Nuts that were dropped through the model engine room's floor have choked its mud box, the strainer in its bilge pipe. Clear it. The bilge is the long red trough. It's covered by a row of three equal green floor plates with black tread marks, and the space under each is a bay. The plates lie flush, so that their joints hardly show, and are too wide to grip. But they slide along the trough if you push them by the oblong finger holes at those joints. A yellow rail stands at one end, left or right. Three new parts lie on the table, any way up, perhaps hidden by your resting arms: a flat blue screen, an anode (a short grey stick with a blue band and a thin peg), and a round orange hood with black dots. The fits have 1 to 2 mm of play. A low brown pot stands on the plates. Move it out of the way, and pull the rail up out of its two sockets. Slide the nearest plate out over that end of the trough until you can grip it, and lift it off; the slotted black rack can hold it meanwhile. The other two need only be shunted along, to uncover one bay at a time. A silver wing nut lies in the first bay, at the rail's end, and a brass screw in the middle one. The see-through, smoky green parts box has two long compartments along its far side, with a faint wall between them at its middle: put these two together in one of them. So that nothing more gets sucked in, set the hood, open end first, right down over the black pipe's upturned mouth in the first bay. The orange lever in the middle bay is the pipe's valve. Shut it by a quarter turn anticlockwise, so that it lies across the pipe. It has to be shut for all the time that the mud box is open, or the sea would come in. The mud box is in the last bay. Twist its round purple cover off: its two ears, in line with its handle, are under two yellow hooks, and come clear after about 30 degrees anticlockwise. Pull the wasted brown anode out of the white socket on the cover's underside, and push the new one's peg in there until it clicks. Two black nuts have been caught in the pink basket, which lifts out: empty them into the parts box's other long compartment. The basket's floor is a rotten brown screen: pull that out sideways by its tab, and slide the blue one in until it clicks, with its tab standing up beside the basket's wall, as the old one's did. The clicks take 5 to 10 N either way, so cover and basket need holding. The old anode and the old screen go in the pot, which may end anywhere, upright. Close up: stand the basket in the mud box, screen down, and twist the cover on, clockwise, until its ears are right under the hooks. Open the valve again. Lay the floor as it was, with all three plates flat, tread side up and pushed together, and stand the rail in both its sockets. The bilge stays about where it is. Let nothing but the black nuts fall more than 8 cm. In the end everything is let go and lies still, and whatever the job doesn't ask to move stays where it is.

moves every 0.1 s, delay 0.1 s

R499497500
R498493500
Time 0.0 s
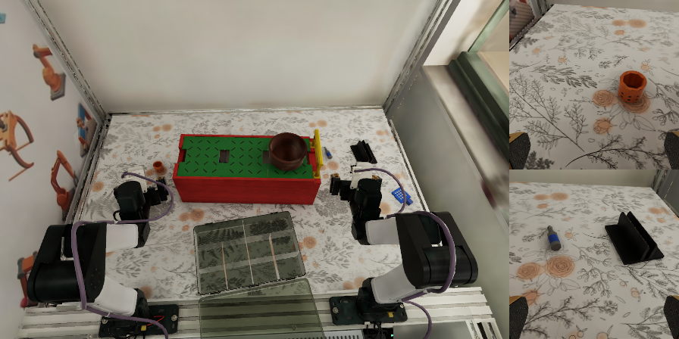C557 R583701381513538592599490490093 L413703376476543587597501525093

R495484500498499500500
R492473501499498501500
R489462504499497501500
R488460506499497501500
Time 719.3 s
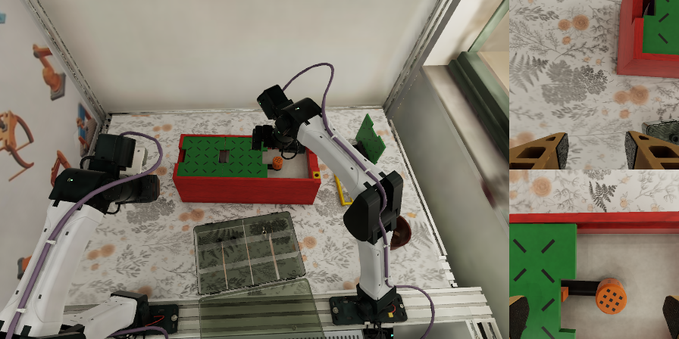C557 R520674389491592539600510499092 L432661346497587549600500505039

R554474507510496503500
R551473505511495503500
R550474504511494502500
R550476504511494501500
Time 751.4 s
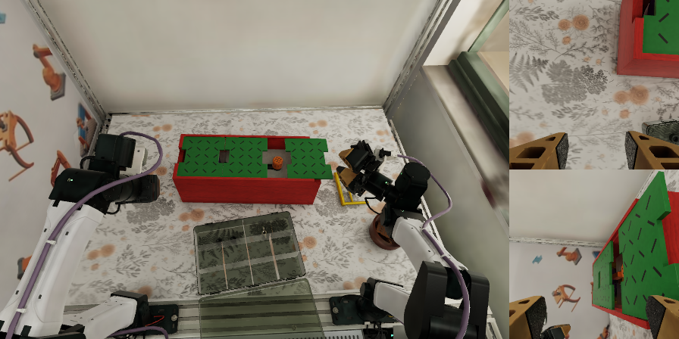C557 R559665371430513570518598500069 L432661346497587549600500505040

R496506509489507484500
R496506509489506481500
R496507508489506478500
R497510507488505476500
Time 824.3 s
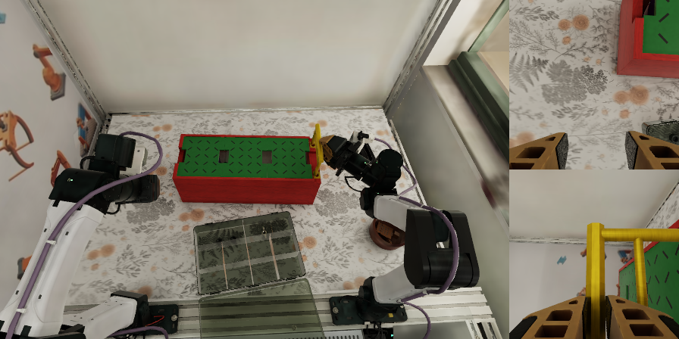C557 R547662385425495566498600505013 L432661346497587549600500505040

R500522507493500501490
R500525508492500501490
R501528509491500501490
R501528509491500500490
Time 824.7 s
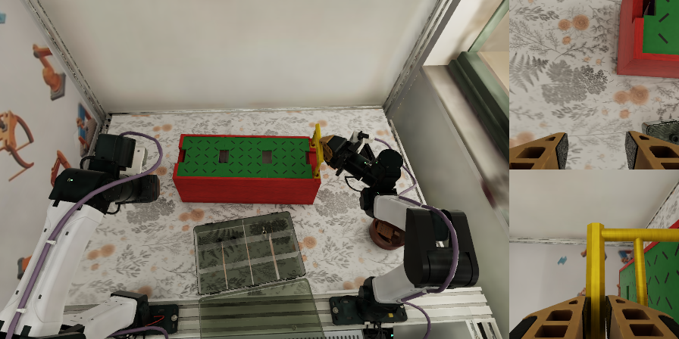C557 R548662385425495566498600505013 L432661346497587549600500505040

R501529509491500500490
R501531509491500500490
R501531509491500500490
R500530508491500500490
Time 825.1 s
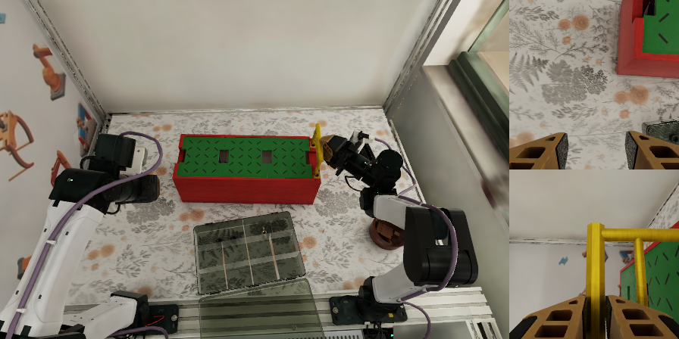C557 R548662385425494566497600505013 L432661346497587549600500505040

R500531508490500499490
R500531508490500499490
R500531508490500499490
R500531508490500499490
R500531508490500499490
R500531508490500499490
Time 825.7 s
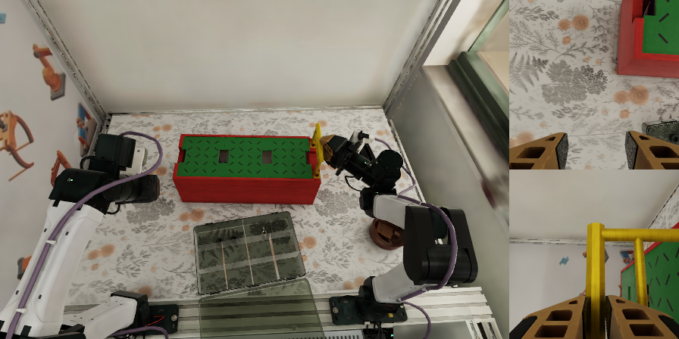C557 R548662386425494566497600505013 L432661346497587549600500505040

R500530507490500499490
R500530506491500499490
R500530506491500499490
R500530506491501499490
R500530506490501499490
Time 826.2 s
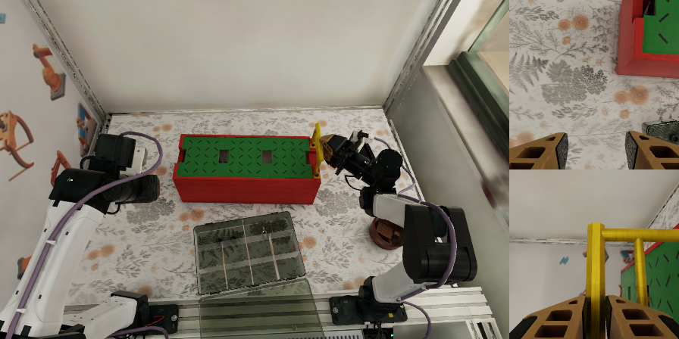C557 R548662386425494565496600505013 L432661346497587549600500505040

R500530506490501499490
R500530506490501499490
R500530506490501499490
R500530506490501499490
R500500500500500500490
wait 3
R500499498500500499490
R499496496500501498490
R499496496
R499497496
R499496497
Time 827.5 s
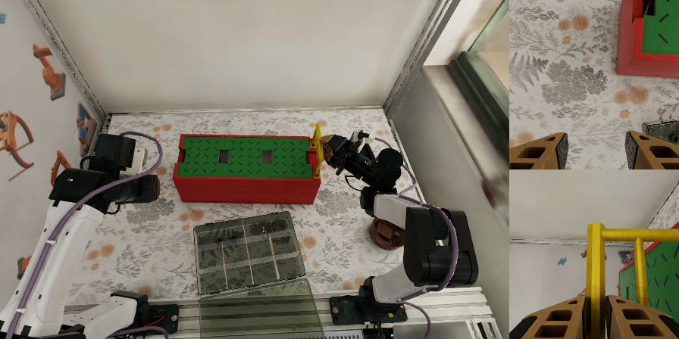C557 R548662386425496566498600505013 L432661346497587549600500505040

R499496497
R499496497
R499496497
R499496497
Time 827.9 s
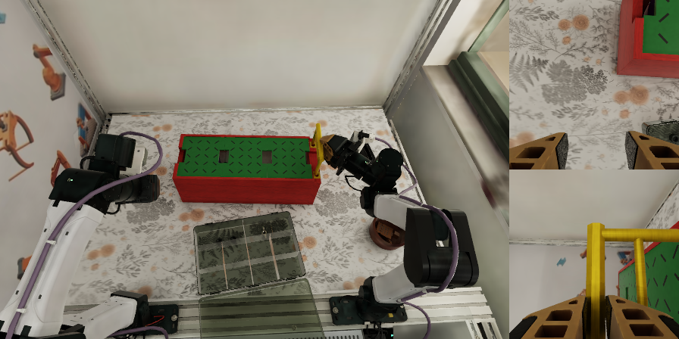C557 R548662386425496566498600504013 L432661346497587549600500505040

R498496497
R499496497
R499496498
R499496499
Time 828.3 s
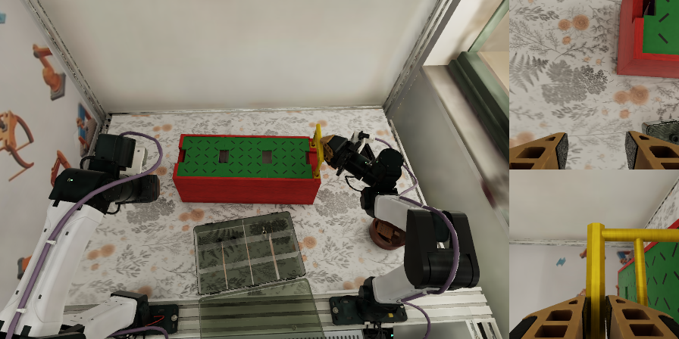C557 R548662385425496566499600504013 L432661346497587549600500505040

R499496499
R499496499
R499496499
R499496499
R499496499
R499496499
R499496499
R499497499
R499498499
R499498500
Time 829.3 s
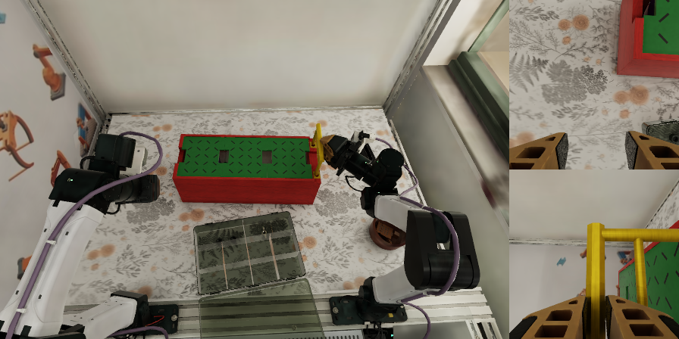C557 R548661385425496566499600505013 L432661346497587549600500505040

R499498500
R499498500
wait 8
R500498500
R500498499
hold
hold
hold
hold
hold
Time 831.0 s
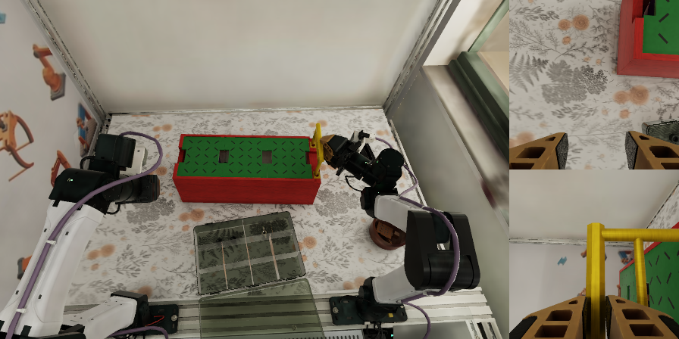C557 R548661385425495566498600505013 L432661346497587549600500505040

hold
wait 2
R499501501501500500490
R497501502
R497501502
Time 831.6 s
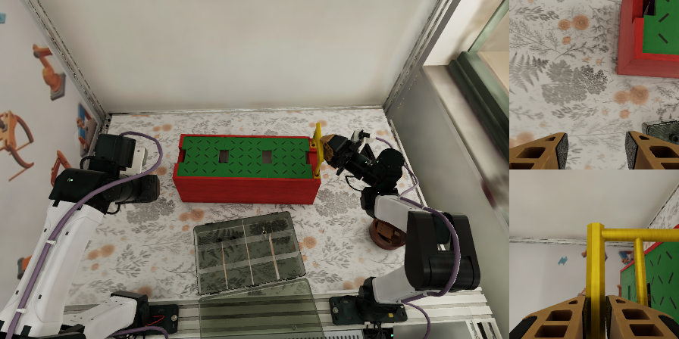C557 R547660385425495566498600506013 L432661346497587549600500505040

R499502502
R501503503
R501503503
R501503503
R501503503
R501503503
R501503503
R501503503
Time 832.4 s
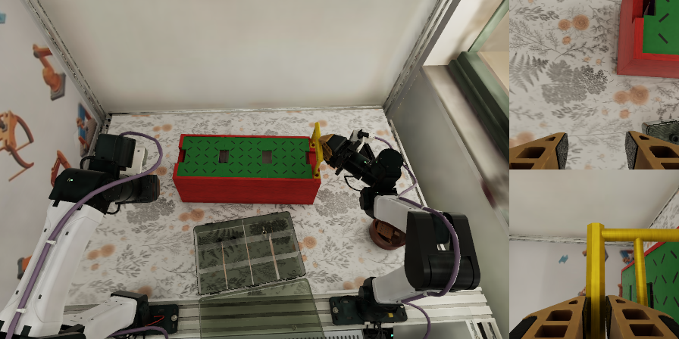C557 R547660384425494566498600507013 L432661346497587549600500505040

R501503502
R501504502
R500504502
R500504502
R500504502
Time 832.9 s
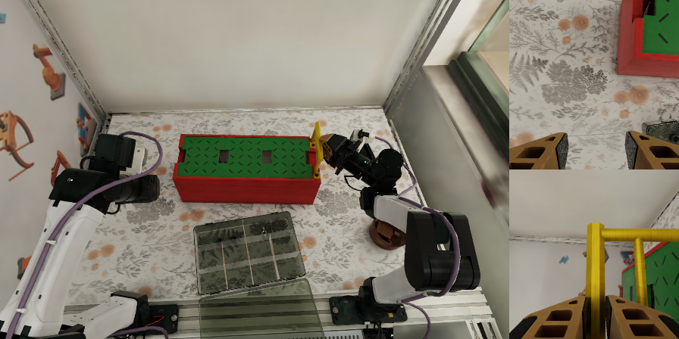C557 R547659385425494566498600507013 L432661346497587549600500505040

R500505502
R500505502
R500504502
R500503501
R500503501
R500503501
R500503501
R500503501
R500503501
R500503501
R500502501
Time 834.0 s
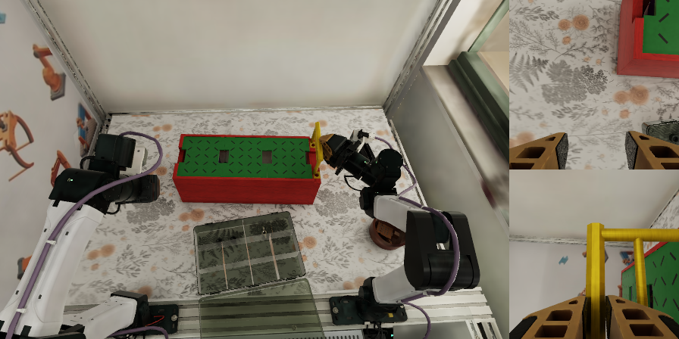C557 R547660385425494566498600507013 L432661346497587549600500505040

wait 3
R502500499
R504500498499500499490
R503500498
R503500498
R502500498
R502500498
R502500498
R502500498
R502500498
R501500498
R502500498
R501500498
R501500498
R501500498
R502500498
R501500498
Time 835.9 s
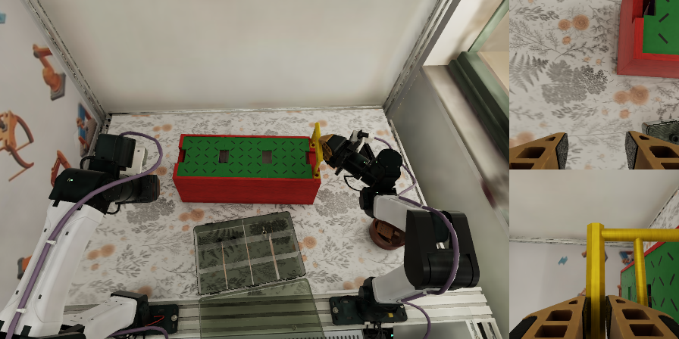C557 R547661385425495566498600506013 L432661346497587549600500505040

R501499498
R501499498
R501498498
R501498498
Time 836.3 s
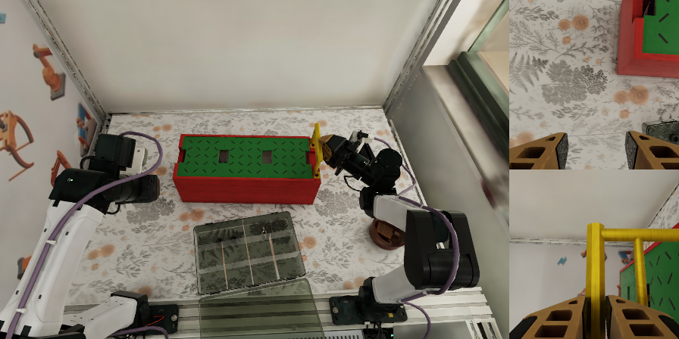C557 R547661385425495566498600505013 L432661346497587549600500505040

R501498498
R502498498
R501498498
R501498498
R502498498
R502498498
R502498498
R502497498
R502497498
R501497498
R500497498
R500497498
R500497498
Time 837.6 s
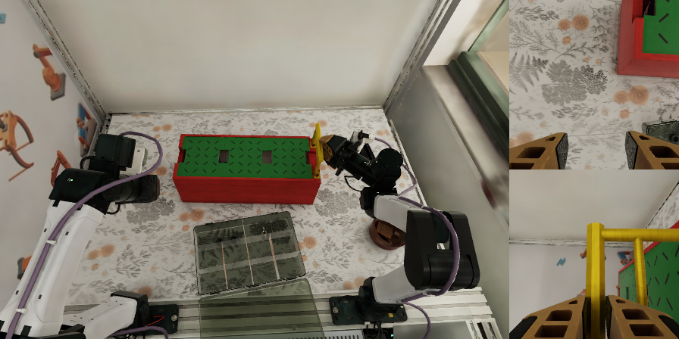C557 R547661385425496567499600505013 L432661346497587549600500505040

R500497498
R500497499
R500497499
R500497499
R500497499
R500497499
R500497499
R500497499
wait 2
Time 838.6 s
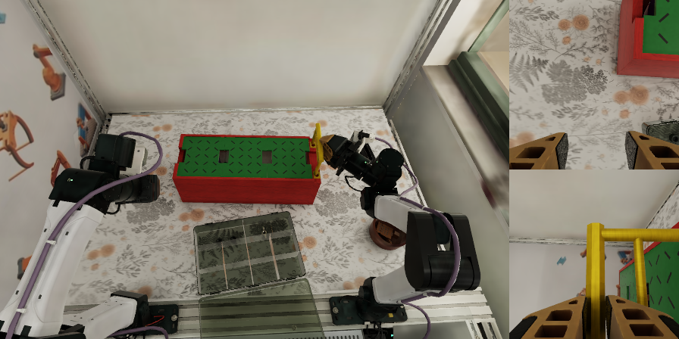C557 R547661385425496566499600505013 L432661346497587549600500505040

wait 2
R500501501
R500503501
R500506502499500500490
R500509503498500500490
R500513504496500501490
R500517506495500501490
R501521507494500501490
R501523507493500501490
R500522507494500501490
R501525507493500501490
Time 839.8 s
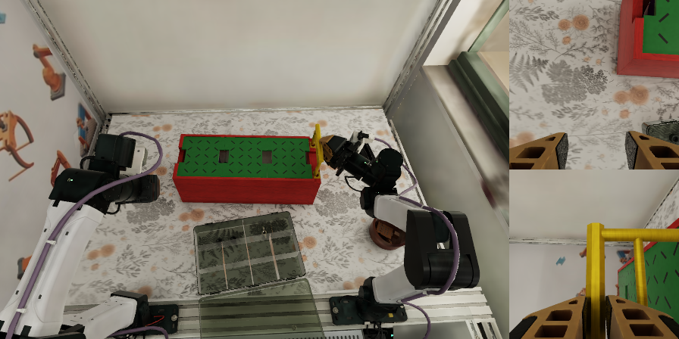C557 R547662385425496566499600504013 L432661346497587549600500505040

R501527508492500501490
R501529508491501501490
R501530508491501500490
R501531508491502500490
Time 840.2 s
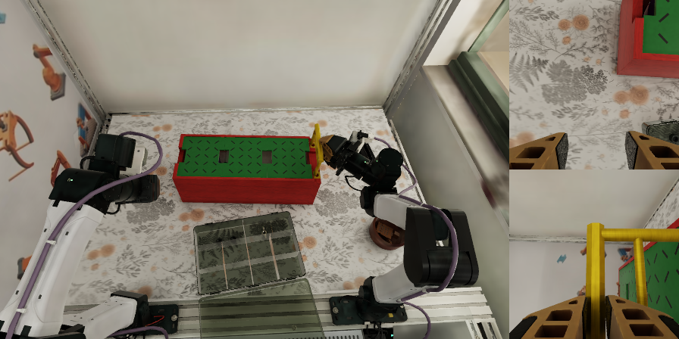C557 R547662385424496565498600504013 L432661346497587549600500505040

R501530508491502500490
R501530508491502500490
R501530508491502500490
R501530508491502500490
R501530508491502500490
R501530508491502500490
R501530507491502500490
R501530506491502499490
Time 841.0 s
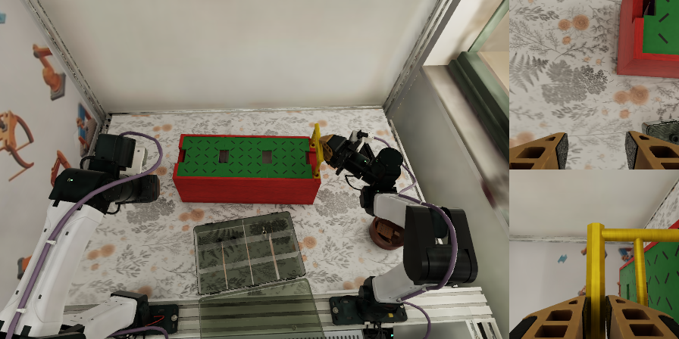C557 R547662386424495564497600504013 L432661346497587549600500505040

R501530506491502499490
R501530506491502499490
R501530506491502499490
R501530506491502499490
R501530506491502499490
R501530506491502499490
R501530506491502499490
R501530506491502499490
R502530506491502499490
R500500500500500500490
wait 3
R499498498501501499490
R499496496501502498490
R499496496501502498490
R500496497
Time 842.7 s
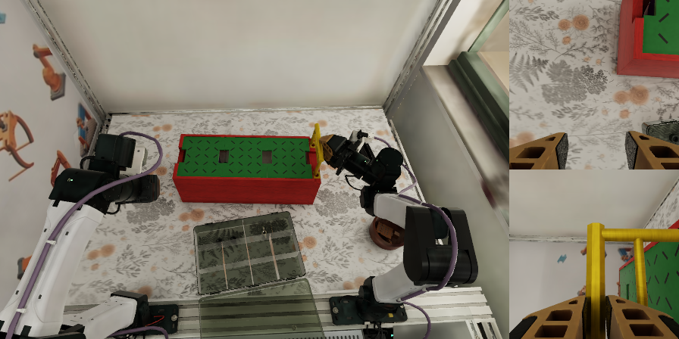C557 R547662385424496565499600504013 L432661346497587549600500505040

R501497498
R501497498
R501496498
R501496498
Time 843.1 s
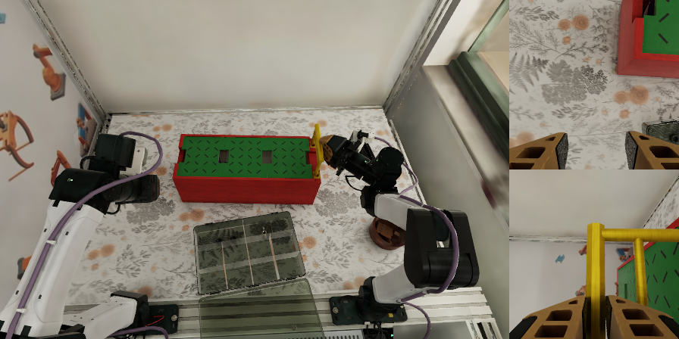C557 R547662385424497565499600504013 L432661346497587549600500505040

R501496498
R501496498
R500497498
R500498499
hold
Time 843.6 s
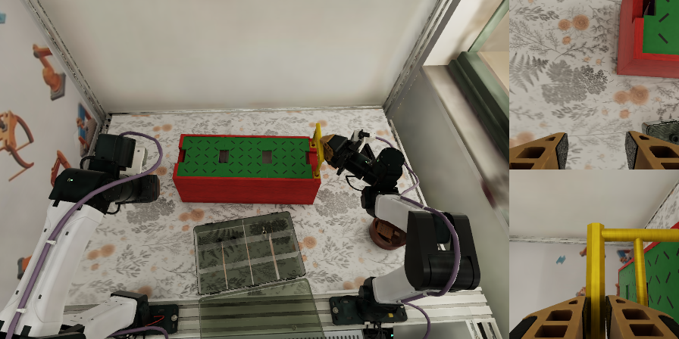C557 R548661385425496566499600505013 L432661346497587549600500505040

hold
hold
hold
R499500499
R499499499
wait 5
L505500502501502500500
L509500504501505499500
L518499509502509498500
L528499513502514497500
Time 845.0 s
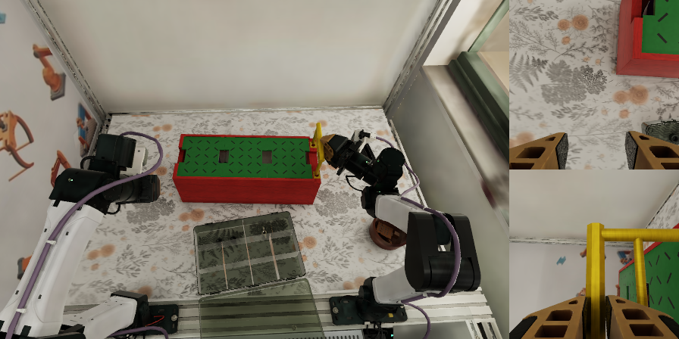C557 R548660385425496566499600505013 L433661346498587549600501504040

L539498519503519495500
L545496523505522494500
L538492521506519494500
L540489522507520493500
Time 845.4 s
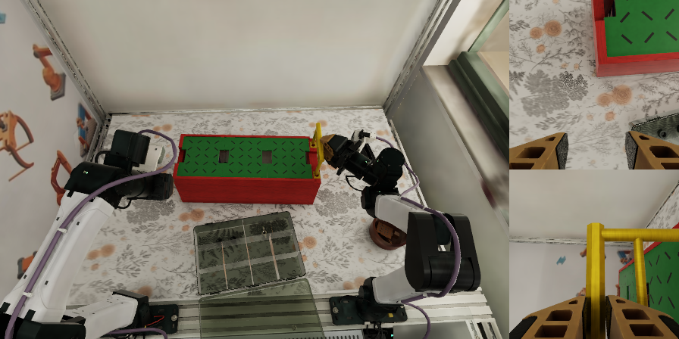C557 R548660385425496566499600505013 L442664350507588548599498489040

L543488523508522493500
L536490519507518494500
L539491519507519494500
L542490521508521493500
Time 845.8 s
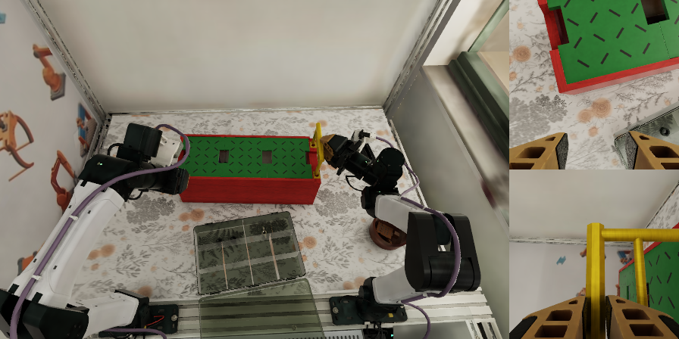C557 R548660385425496566499600505013 L451663355519586548596494472040

L539489520508519493500
L542490521508521493500
L546489521509523492500
L541488519509520493500
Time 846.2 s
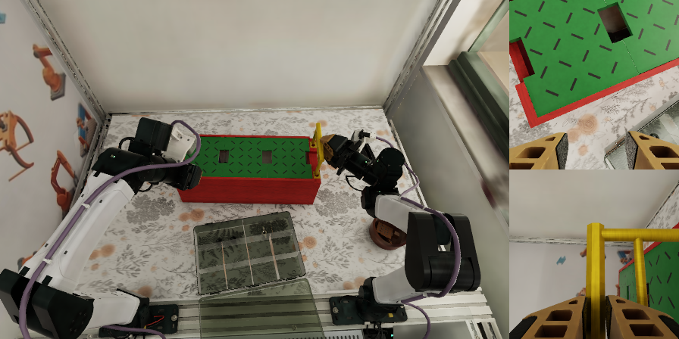C557 R548660385425496566499600505013 L461663360530583547590492457040

L544490519509521492500
L546489520510523492500
L538488517509519492500
L541489518510520492500
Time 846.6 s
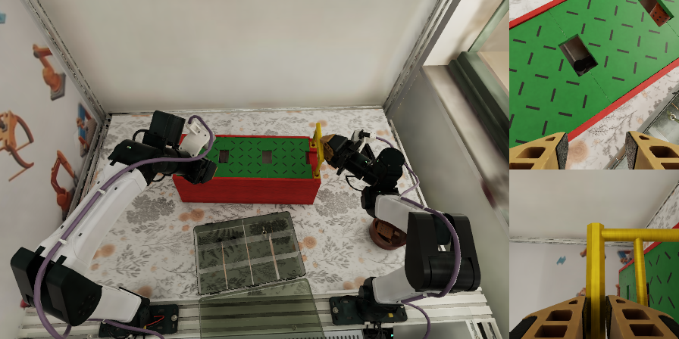C557 R548660385425496566499600505013 L473664366543579544579490439040

L544489518510522491500
L542488517510520492500
L545490518510522491500
L547489517511523491500
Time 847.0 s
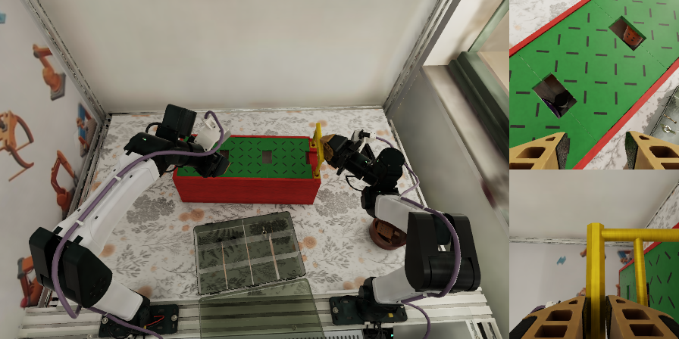C557 R548660385425496566499600505013 L482664370553575540568490427040

L539488514510519492500
L539490513510519492500
L538491512509519491500
L540490514510520491500
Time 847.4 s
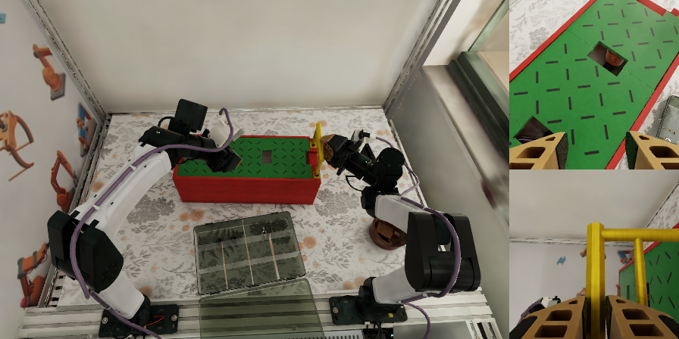C557 R548660385425496566499600505013 L490664374561570536557492418040

L532492510508516492500
L528493507507514493500
L526492506507513493500
L526492507507513493500
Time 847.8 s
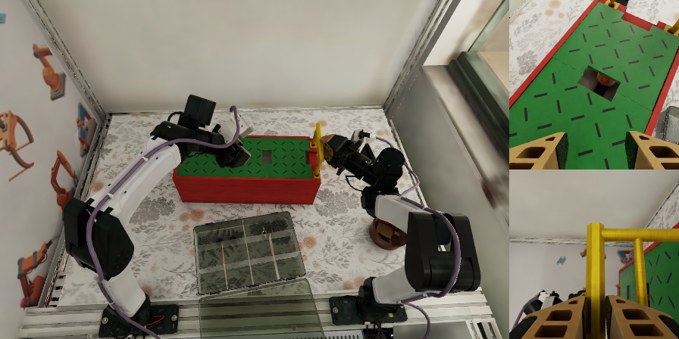C557 R548660385425496566499600505013 L497664378569565532546495411040

L524494506506512494500
L522494505505511494500
L519493503505509495500
L518494503505509495500
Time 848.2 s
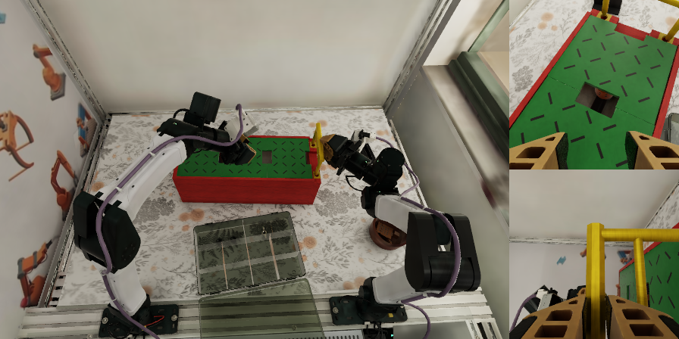C557 R548660385425496566499600505013 L501664380572563529540496408040

L519495503504509495500
L520496504504509495500
L517497503504508495500
L514496501503507495500
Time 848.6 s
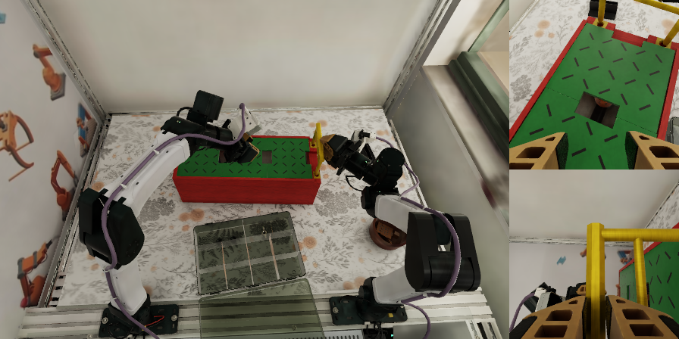C557 R548660385425496566499600505013 L503664381574562527536498407040

L512495500503506496500
L511496500502505496500
L511496501502505496500
L511496501502505496500
L511496501502505496500
L510496501502505496500
L510496501502505496500
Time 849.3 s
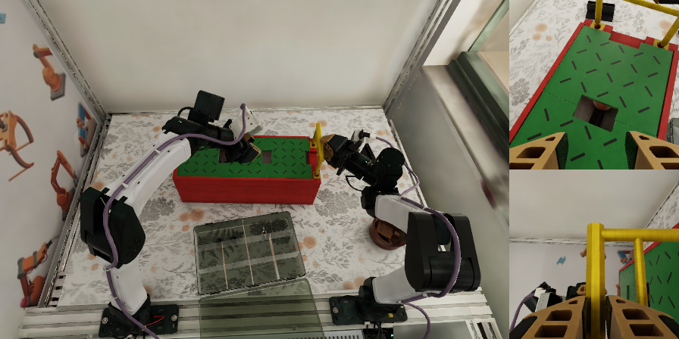C557 R548660385425496566499600505013 L504664381575561526535498406040

L509497500502504497500
L508496500502503498500
L507496500502503498500
L507497500502503498500
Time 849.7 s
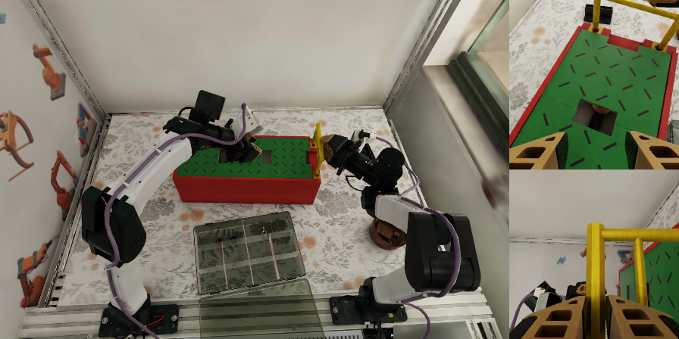C557 R548660385425496566499600505013 L505664381576560526534498406040

L506498501501503498500
L506498501501503498500
L506498500501503498500
L505498500501502498500
L505498500501502498500
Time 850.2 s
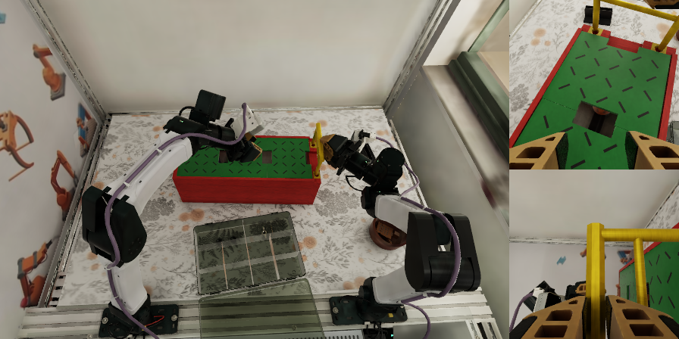C557 R548660385425496566499600505013 L505663381576560526533499406040

L505498500501502498500
L505498499501502498500
L505498499501502498500
L505499499
L504500499
L504500498
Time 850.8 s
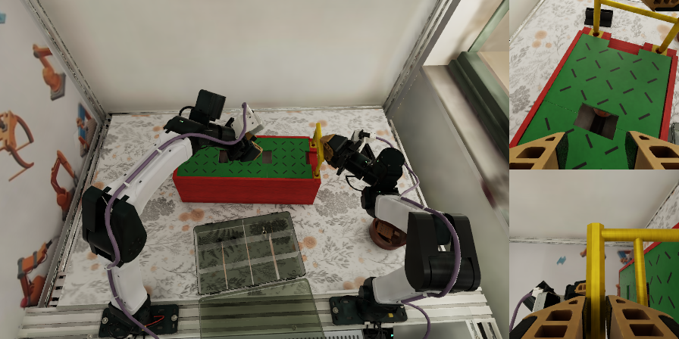C557 R548660385425496566499600505013 L505663382576559526533499406040

L504500498
L504500498
L504501498
L504500498
L504500498
L503500498
L503501498
R502500500 L503501498
R504500500 L504501498
R503500500 L503500498
R503500500 L503501498
L503501498
R502500500 L503501498
R502500500 L503501498
R502500500 L503501498
R502500500 L503501498
R502500500 L503502499
R502500500 L502502499
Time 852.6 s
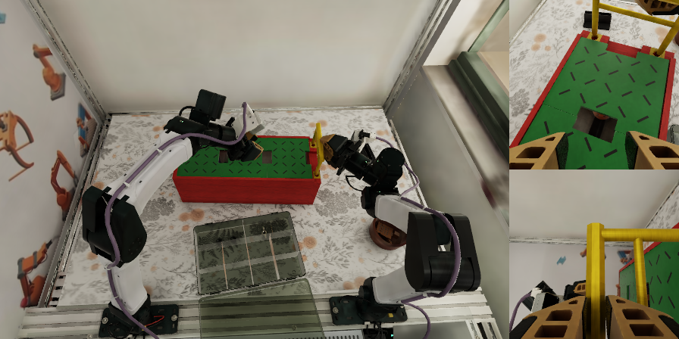C557 R548660385425496566499600505013 L506662381577558526532499405040

L501503500
L500503500
L500503500
L500503501
L500503500
L500503500
L500503500
L500503500
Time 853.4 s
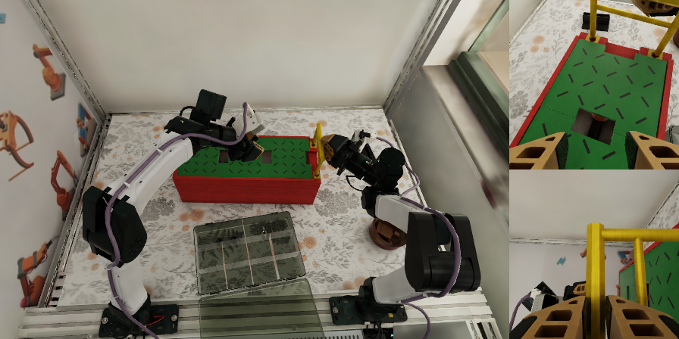C557 R548660385425496566499600505013 L506662381578558526532499405040

L499503501
L499503501
L499503500
L499503500
R501500500 L500503500
R502500500 L499503500
R502500500 L499503500
L499503500
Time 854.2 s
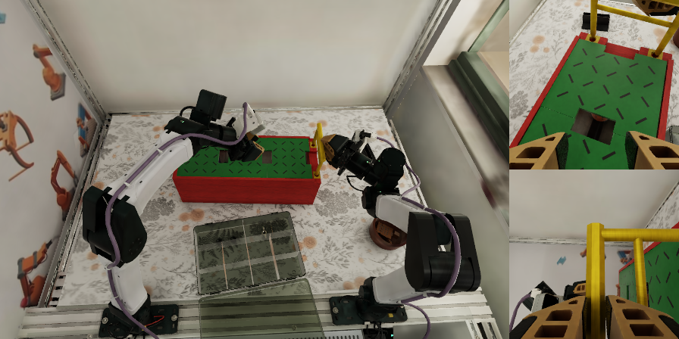C557 R549660385425496566499600505013 L506662381578558526532499405040

L499503500
L499503500
L499503500
L499503500
L499503500
L499503500
L499503500
L499503500
L500503500
L500502500
hold
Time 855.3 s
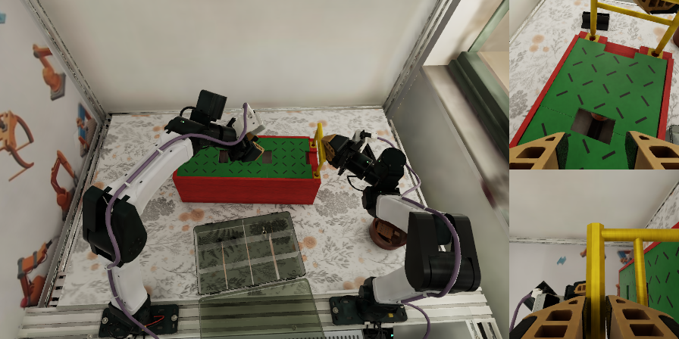C557 R549660385425496566499600505013 L506663381577558525532499405040

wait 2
R500501501500499500490
R500502501
R500505502499499500490
R501508504498500500490
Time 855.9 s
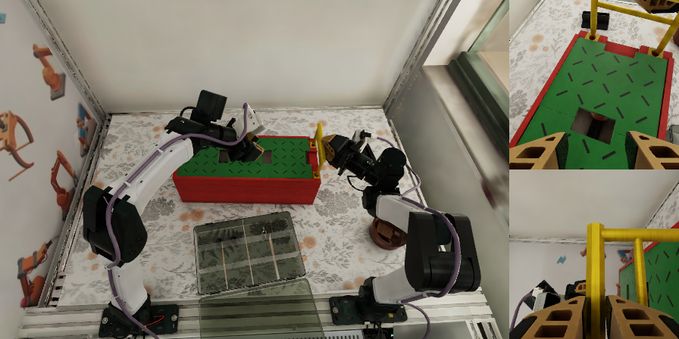C557 R548660384424496565499600505013 L506663381577558525532499405040

R501511505496500500490
R501513505496500500490
R501513505496500500490
R501514506496500500490
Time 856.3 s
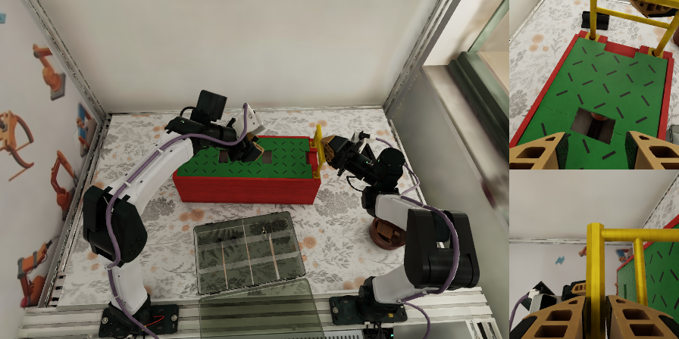C557 R549663385424497565499600503013 L506663381577558525532499405040

R501514505496500500490
R500514505495500501490
R500512504496500500490
R500509503497500500490
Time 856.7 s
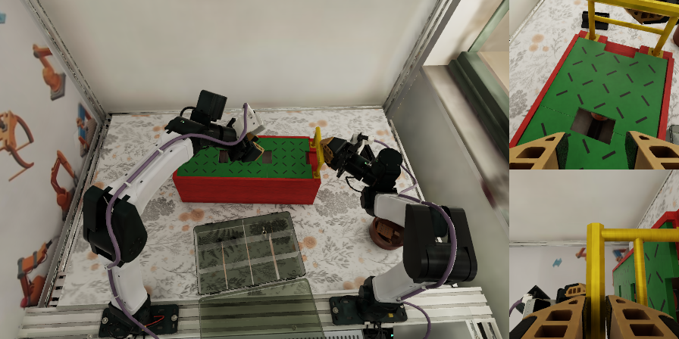C557 R549666386425499566499600499013 L506663381577558525532499405040

R500508503
R500508503
R500508503
R500506503
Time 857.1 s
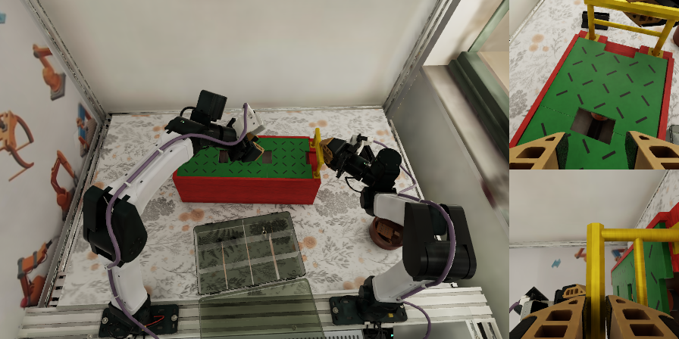C557 R549667386425500566499600498013 L506663381577558525532499405040

R500504502
R500504502
R500503502
R500504502
R500503502
R500503502
R500503502
R500503502
R500503502
R500503502
R500503502
R500503502
